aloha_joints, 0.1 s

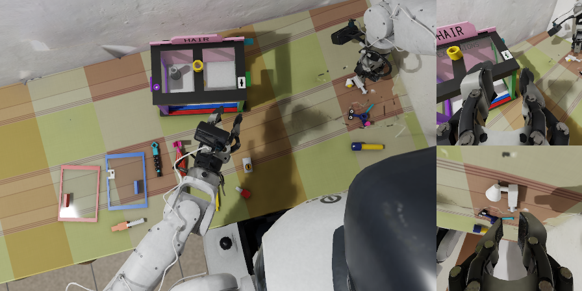R joints 19 -73 -77 -66 60 -9 58, 387 -294 56, -35 3 -94, 29 -95 -14, 21. L joints 99 -32 -57 -132 55 16 2, 351 115 240, 80 -58 -18, -59 -81 0, 33. Camera 209 171 1185, 8 -1 -100, -25 -97 -1
[1.731, -0.551, -0.994, -2.300, 0.954, 0.276, 0.043, 0.28, 0.330, -1.269, -1.343, -1.145, 1.043, -0.165, 1.016, 0.17]

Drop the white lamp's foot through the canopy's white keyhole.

[1.731, -0.551, -0.994, -2.300, 0.954, 0.276, 0.043, 0.28, 0.306, -1.272, -1.339, -1.120, 1.045, -0.169, 1.012, 0.17]
